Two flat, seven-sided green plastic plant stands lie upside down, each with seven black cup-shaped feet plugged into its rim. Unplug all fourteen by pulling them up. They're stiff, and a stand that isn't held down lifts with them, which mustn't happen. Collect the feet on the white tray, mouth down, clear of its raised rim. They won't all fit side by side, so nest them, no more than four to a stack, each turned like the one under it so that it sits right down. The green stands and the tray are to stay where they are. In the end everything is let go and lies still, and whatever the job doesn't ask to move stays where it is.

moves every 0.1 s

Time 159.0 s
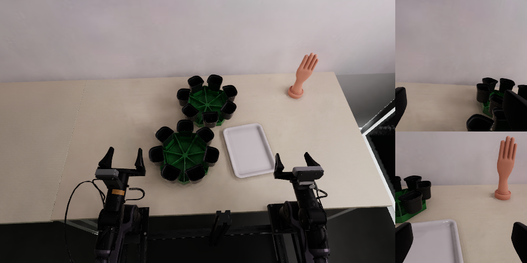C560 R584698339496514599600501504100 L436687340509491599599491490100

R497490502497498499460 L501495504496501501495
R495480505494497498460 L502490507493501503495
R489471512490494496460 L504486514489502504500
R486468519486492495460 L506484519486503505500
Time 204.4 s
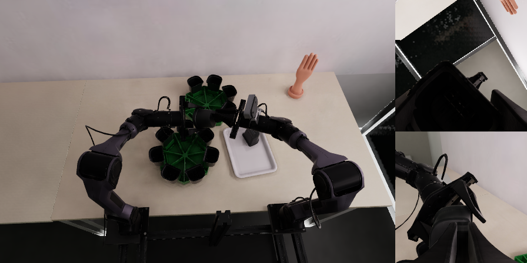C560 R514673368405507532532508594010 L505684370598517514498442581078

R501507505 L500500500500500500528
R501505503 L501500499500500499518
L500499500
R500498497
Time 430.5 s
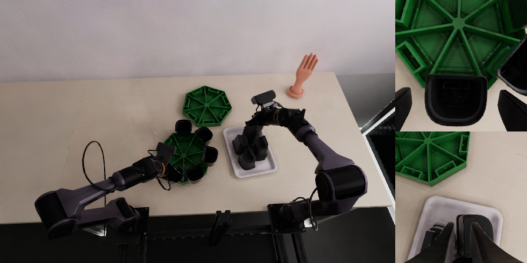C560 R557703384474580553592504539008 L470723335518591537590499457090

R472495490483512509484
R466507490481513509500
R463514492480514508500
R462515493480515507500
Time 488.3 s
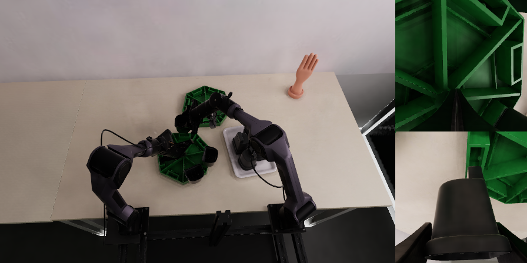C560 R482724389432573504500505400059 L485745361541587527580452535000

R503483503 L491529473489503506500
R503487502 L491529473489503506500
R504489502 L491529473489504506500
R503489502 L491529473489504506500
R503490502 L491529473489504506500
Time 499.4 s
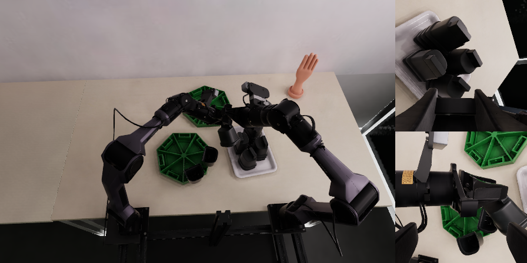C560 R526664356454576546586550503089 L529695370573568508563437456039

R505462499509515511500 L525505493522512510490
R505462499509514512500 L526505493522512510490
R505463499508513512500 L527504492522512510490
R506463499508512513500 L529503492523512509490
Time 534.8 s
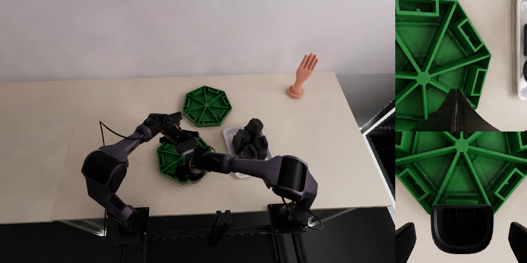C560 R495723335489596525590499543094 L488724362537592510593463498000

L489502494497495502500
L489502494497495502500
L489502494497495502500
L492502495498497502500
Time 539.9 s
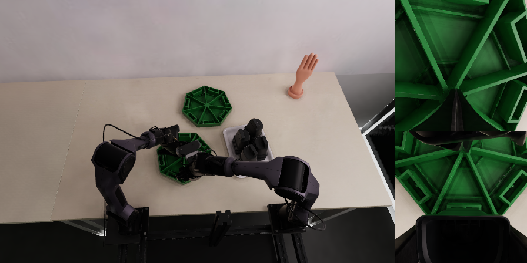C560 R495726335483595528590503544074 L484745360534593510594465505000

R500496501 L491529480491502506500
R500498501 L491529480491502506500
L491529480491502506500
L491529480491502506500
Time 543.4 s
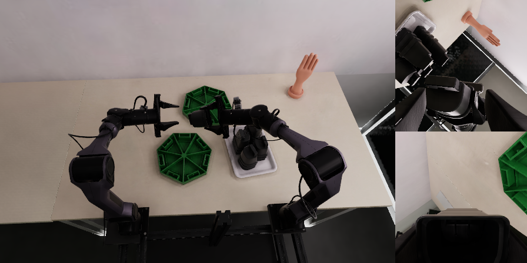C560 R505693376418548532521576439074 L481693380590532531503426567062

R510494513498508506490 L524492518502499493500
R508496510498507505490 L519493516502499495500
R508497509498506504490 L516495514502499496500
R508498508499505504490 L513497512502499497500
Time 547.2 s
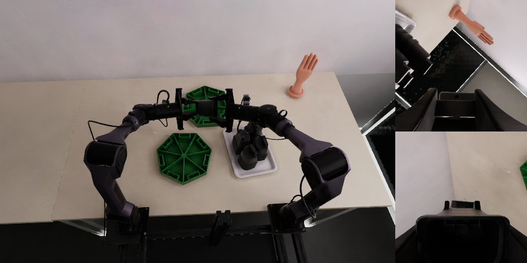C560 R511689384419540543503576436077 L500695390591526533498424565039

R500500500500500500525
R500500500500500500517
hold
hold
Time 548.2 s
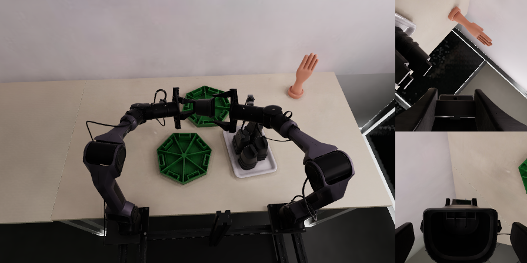C560 R517688383419539544502577436097 L497695391591527533499423564039

R537493499502503497500 L499507495506507507490
R538492502504505495500 L506504493508509509490
R539492506506508494500 L513502492510510511490
R535493507506508494500 L514501492510510510490
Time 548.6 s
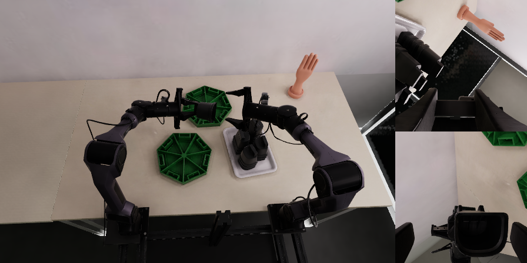C560 R528684383424540551502580441097 L499696389591532527512419557039

R537493510507510493500 L516502491512510511490
R540492513508511492500 L517502492514511513490
R542491514509512491500 L520500492516512514490
R542491514510513490500 L521499492517512515490
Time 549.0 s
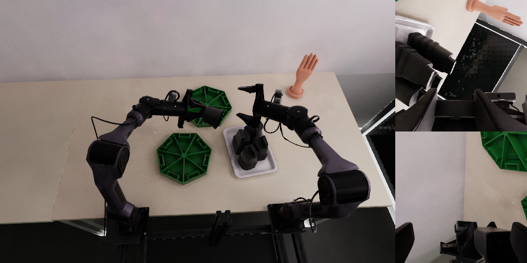C560 R540680386432540562502585447097 L506695386589540521529414542039

R540491512509512490500 L520499493518511514490
R538491511508512490500 L519499493518511514490
R536491509508511491500 L519497494519511514490
R535491508507511492500 L519495494520512513490
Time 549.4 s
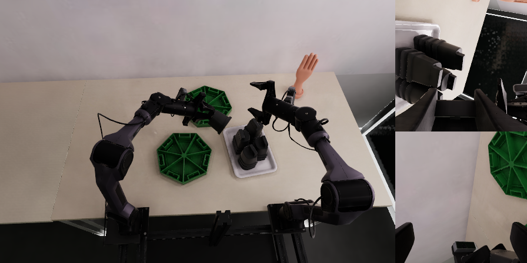C560 R550677389444539573503589455097 L513695382585549517546414521039

R533492507507510493500 L520495494520512513490
R531492507506509492500 L520495494520512512490
R530493505506509492500 L520496495520511512490
R528493505506509493500 L520496495520511511490
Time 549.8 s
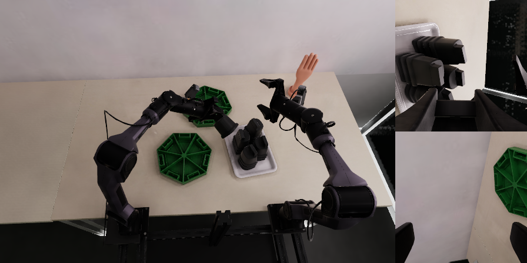C560 R559674390453537580505592460097 L521692379581556516557418495039

R526493504505508494500 L520496494520511511490
R525493503505507494500 L521496494520512511490
R522494502504507494500 L521496494520512511490
R520496502503506494500 L522496494520512510490
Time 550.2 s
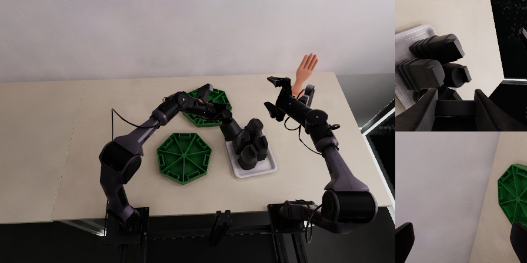C560 R565671391459535584507593465097 L528690375577562516563428471039

R517497502502505495500 L522496493521512510490
R516498502502505497500 L523496492521512510490
R513498501502504498500 L523497492521512509490
R512498501502504497500 L523497491521512509490
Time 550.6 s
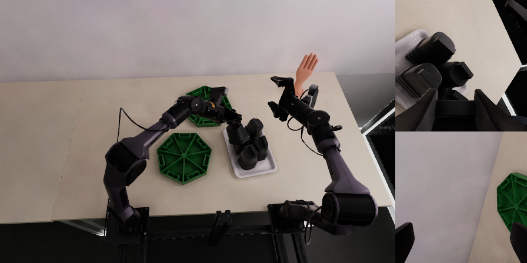C560 R568671390462535586509594466097 L536689370573566518564444447039

R510498502501503498500 L523498491521512509490
R509498502501503498500 L524498490521512509490
R509499502501503498500 L525498490521513509490
R508498502501503499500 L525499489521513509490
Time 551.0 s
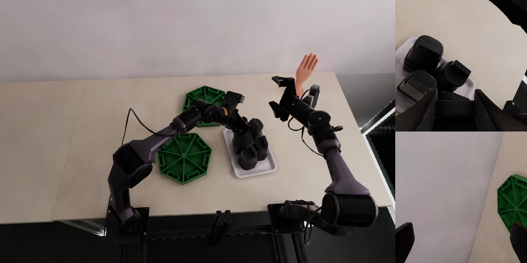C560 R568670390463534586509594466097 L544689365569569520559463428039

R508498502501503499500 L525501488521513509490
R508499502501503498500 L525503487520512508490
R508499502501503498500 L517501493515508505490
R507500502 L515502495513507504490
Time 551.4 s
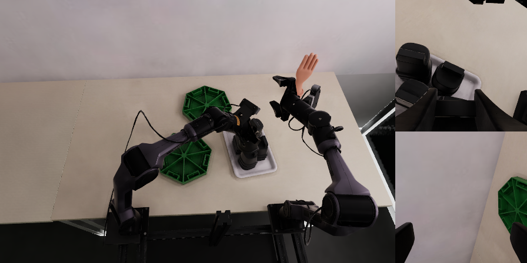C560 R569670391465534587509594467097 L551691359566572523551481416039

R506500501 L514503497513507503490
R504500501 L515503496513507503490
L514503497512506502490
L511503499509504501490
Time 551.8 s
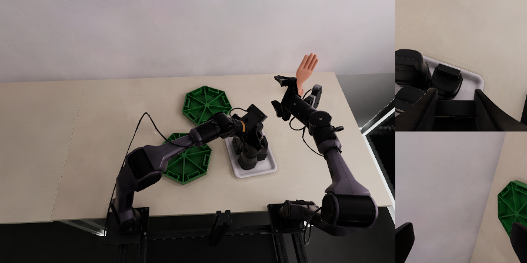C560 R570670391466534588509594467097 L555693356565572526545491411039

L509503501507503500490
L507504502506503500490
L506505502506502500490
L506507501506502500490
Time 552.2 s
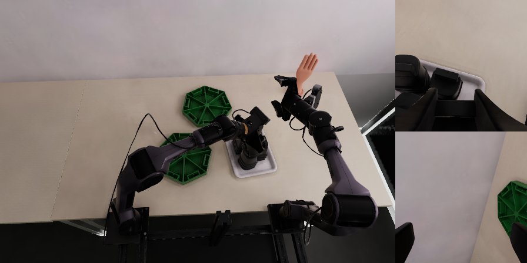C560 R570670391466534588510594467097 L557694356565571527542495410039

L505508501505502500490
L503506501504501500490
L502504502
L501502503
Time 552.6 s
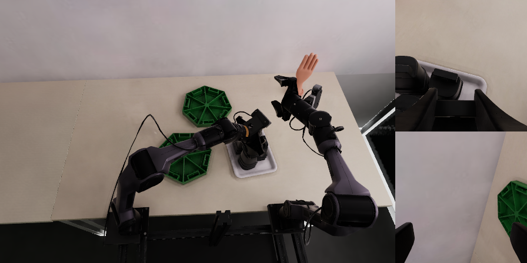C560 R570670391466534588509594467097 L558696355565571528541498409039

L501501503
L501501503
L501501503
L500501502
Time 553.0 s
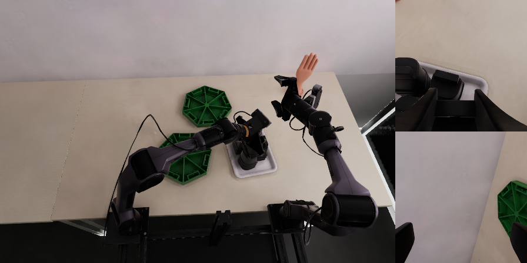C560 R570670391466534588509594467097 L558696356565570529541499409039

hold
hold
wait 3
L501502501
L501506501
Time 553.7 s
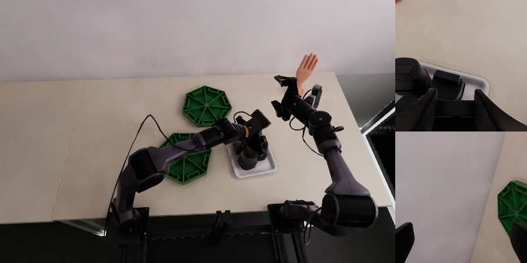C560 R571670391466534588509594467097 L558696356566570529541499409039

L501515501
L501524501
L501530501
L501530501
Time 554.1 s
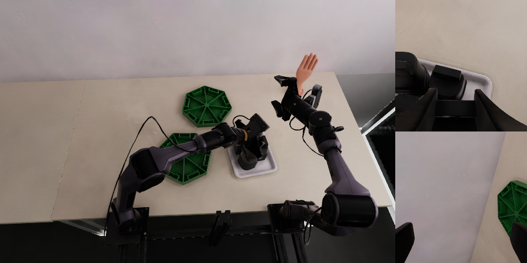C560 R571670391466534588509594467097 L558704356565570529541500409039

L501521501
L501516501
L501513501
L500513500
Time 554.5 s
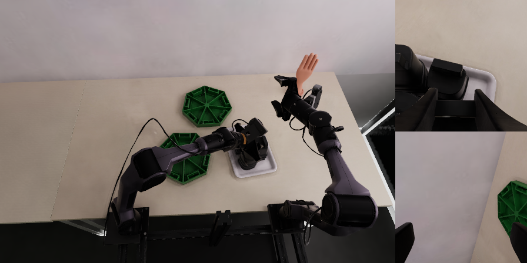C560 R571670391466534588509594467097 L558709356565570530541501409039

L500513500
L500512500
L501510501
L501507501
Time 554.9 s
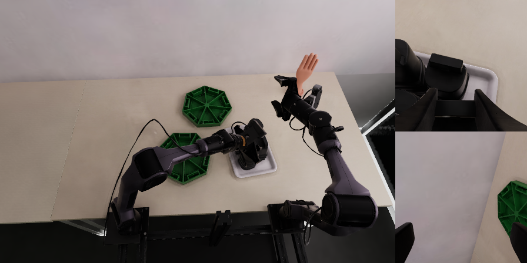C560 R571670391466534588509594467097 L558713356565570530541501409039

L500508501
L500509501
L500507501
L500505501
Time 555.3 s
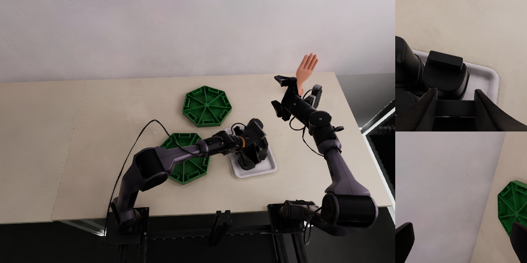C560 R571670391466534588509594467097 L558715356565570530541501409039

L500502501
hold
hold
hold
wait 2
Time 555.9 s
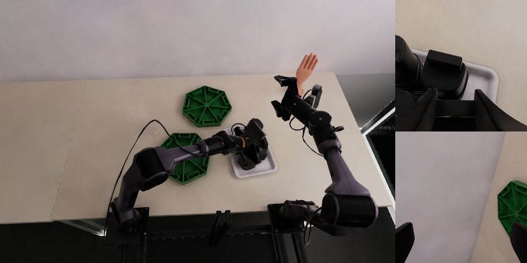C560 R571670391466534588509594467097 L558715356565570529541500409039

hold
hold
hold
L499500500500500500518
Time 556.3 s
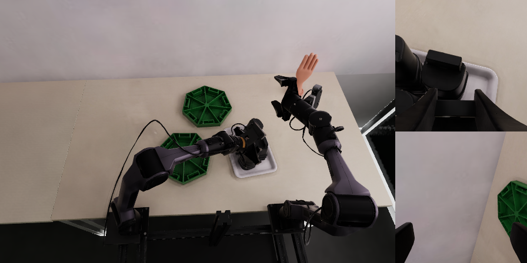C560 R571670391466534588509594467097 L558715356565570529541500409042

L499500500500500500518
L497493499500500500512
L494486498
L489470495
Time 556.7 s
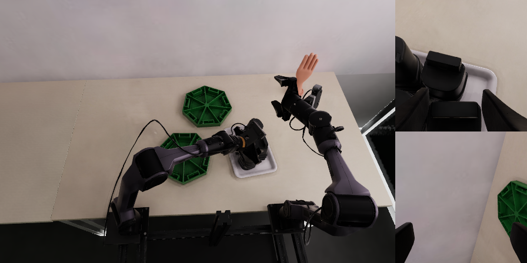C560 R571670391466534588509594467097 L558713355566570529541499409056

L484455493
L478443491
L475435490
L470435489500500501515
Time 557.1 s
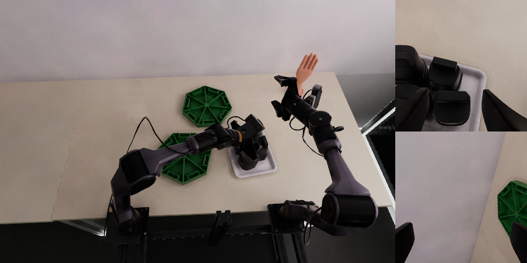C560 R571670391466534588509594467097 L552696352566569528540498408059

L466438488500500501515
L469451490501499501507
L474463492
L484480496
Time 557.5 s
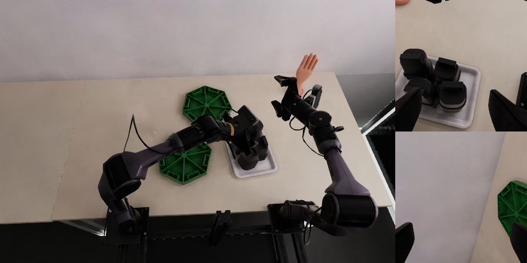C560 R571670391466534588509594467097 L544681349567569528540498408070

L491490499
L495495501
L496496501
L496496501
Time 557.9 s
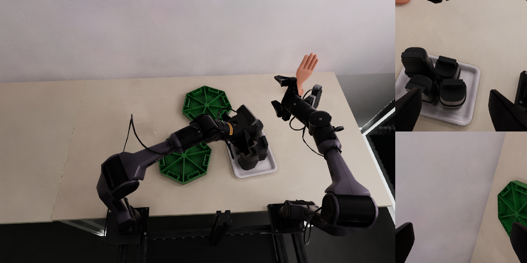C560 R571670391466534588509594467097 L543680348566569528540498408070

L496495502
L497496501
L498496501
L499498501
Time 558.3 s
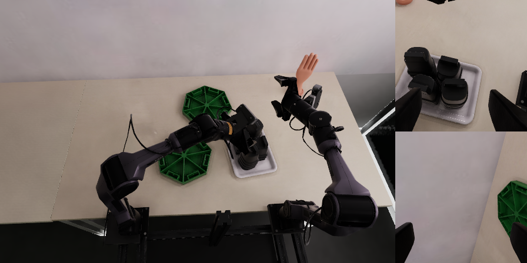C560 R571670391466534588509594467097 L542679349566569529541499409070

hold
hold
hold
hold
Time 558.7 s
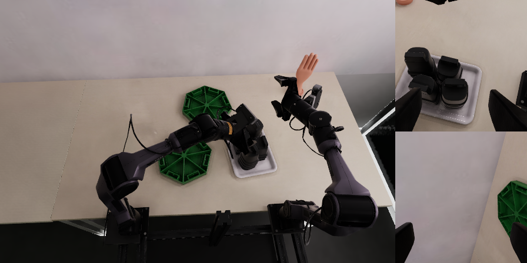C560 R571670391466534588509594467097 L542679349566569529541499409070

hold
hold
hold
hold
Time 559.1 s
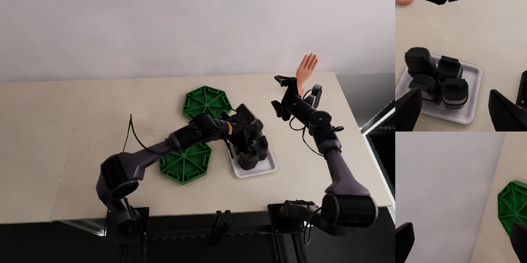C560 R571670391466534588509594467097 L542679349566569529541499409070

hold
hold
hold
hold
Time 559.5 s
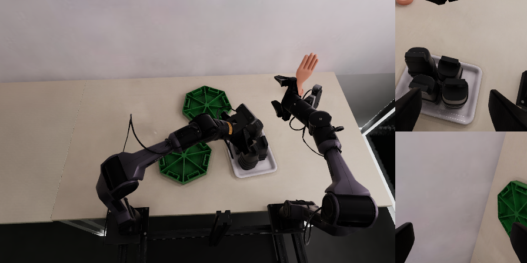C560 R571670391466534588509594467097 L542679349566569529541499409070

done
